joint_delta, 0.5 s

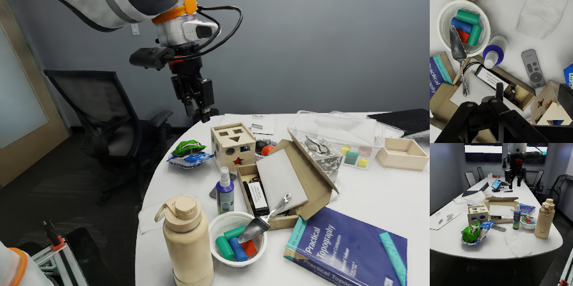R joints 0 -20 12 -139 -5 122 21, 442 72 331, 6 -12 -99, 13 99 -11, 65. Camera 122 -326 565, 58 62 -53, 71 -70 -5

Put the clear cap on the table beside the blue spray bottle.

R430487517376461676727492
